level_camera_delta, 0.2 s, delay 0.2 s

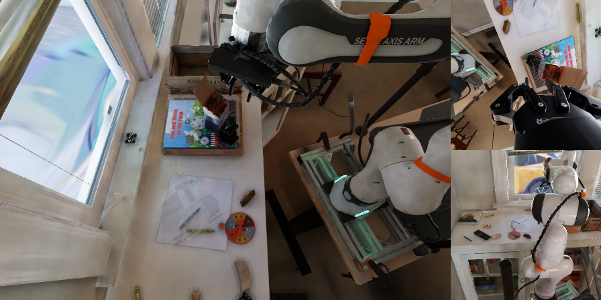R 43 487 421, -8 100 -2, -93 -7 37, 49. Camera 744, 0 89 45, 100 0 0

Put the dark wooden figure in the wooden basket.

R529546371500524493499
